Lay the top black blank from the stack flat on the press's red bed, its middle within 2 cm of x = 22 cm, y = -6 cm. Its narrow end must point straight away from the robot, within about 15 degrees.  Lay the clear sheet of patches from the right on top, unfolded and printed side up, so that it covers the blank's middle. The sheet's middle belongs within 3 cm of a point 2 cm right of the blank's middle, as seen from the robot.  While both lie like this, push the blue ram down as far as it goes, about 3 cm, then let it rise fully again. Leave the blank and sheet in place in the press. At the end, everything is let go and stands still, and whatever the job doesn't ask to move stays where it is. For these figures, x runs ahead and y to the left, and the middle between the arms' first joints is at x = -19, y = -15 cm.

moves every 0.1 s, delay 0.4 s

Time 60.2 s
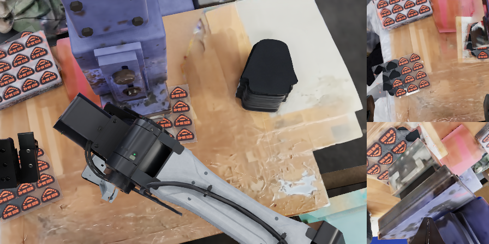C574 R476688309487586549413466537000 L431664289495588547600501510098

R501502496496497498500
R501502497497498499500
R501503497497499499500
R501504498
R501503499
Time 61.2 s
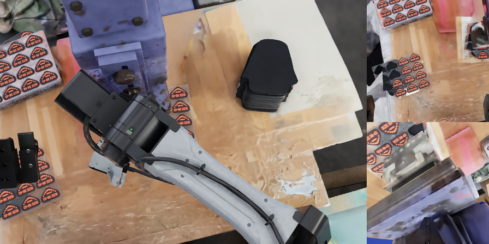C574 R476689313489589545408474528000 L431664289495588547600501510098

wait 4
R499503500
R499508500
R499512500
R500515500
R500519499
R501524498
R504533496
R504542495497500498500
R504551494496500496500
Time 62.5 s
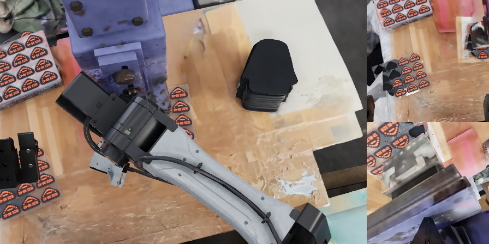C574 R475692314489588545408474528000 L431664289495588547600501510098

R505559492493499494500
R506565491492499492500
R507567491491499491500
R508567490490499490500
R508562490490499490500
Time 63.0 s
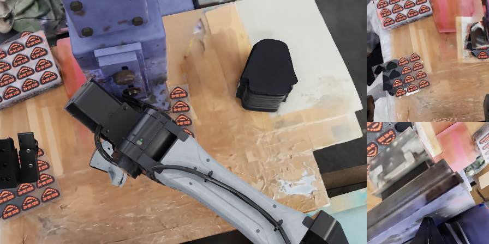C574 R474693315481583552411464526000 L431664289495588547600501510098

R508560489490499490500
R508560489490499490500
R508561489490499490500
R509561489490499490500
R509562489490499490500
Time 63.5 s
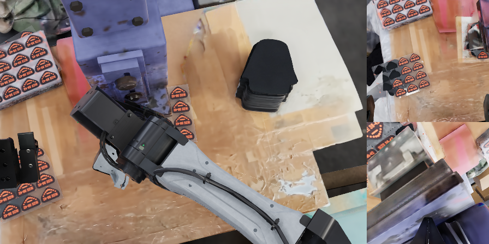C574 R474698315481583552411463526000 L431664289495588547600501510098

R509564489489499490500
R509563489489499490500
R509563488489499490500
R509563489488499489500
R509563489488499489500
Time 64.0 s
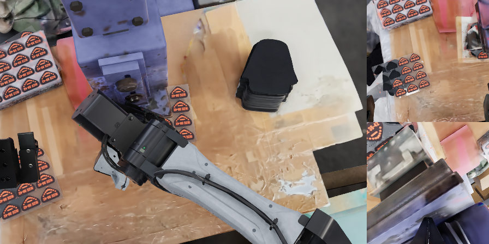C574 R474700315481582554411462526000 L431664289495588547600501510098

R509563488488499489500
R509563488488499489500
R509563488488499489500
R509563489488499489500
R509563488488499489500
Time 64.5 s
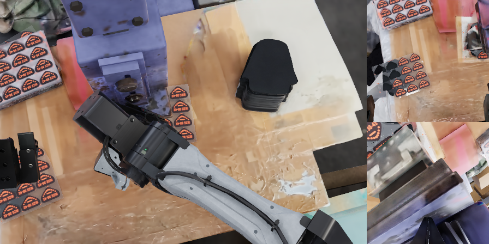C574 R474700315480581555411461526000 L431664289495588547600501510098

R509563488488499489500
R509563489488499489500
R509563489487499489500
R509563488487499489500
R500500500500500500500
hold
R500503500
R500507500
R500513500
R500519500498500498500
R502511497494500494500
R503501494491499492500
R505491491489499489500
R507486489488499489500
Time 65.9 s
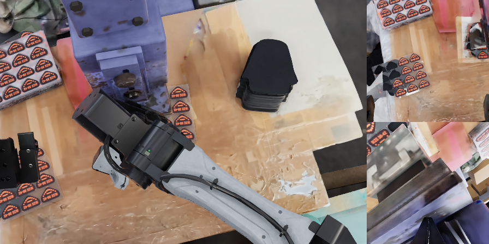C574 R474695315478580556412459525000 L431664289495588547600501510098

R511488480489499490533
R516487471491500491533
R516492467494500493540
R513493471496501496540
R509493473499500498540
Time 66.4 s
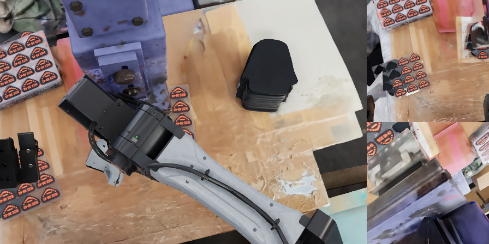C574 R473689314483586549409467527006 L431664289495588547600501510098

R509491477500501499536
R509489480501501500521
R508489483502501501509
R508491484
R508490484
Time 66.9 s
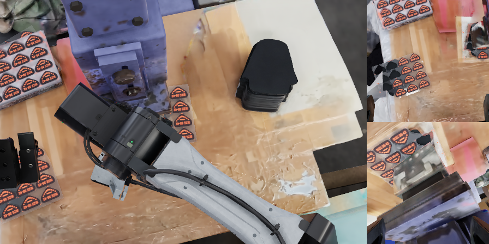C574 R477689306490590542407477529089 L431664289495588547600501510098

R505490487
R505490489
R504490492
R504491494
R504491494
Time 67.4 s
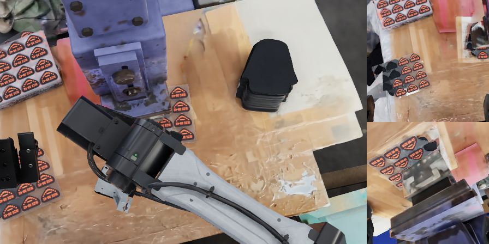C574 R479689303491591541407477529097 L431664289495588547600501510098

R504491494
R504491494
R502491495
R501494497
hold
R500502501
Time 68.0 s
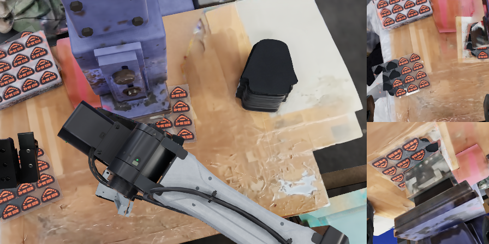C574 R480688301491590542407477529097 L431664289495588547600501510098

R499502501
hold
R499502501
hold
hold
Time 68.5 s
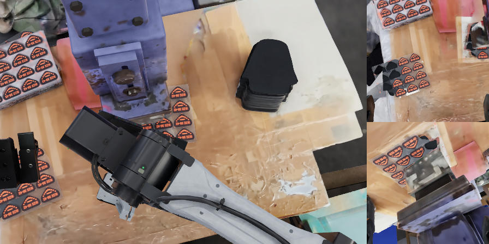C574 R480686300490589544408475529097 L431664289495588547600501510098

hold
hold
hold
hold
hold
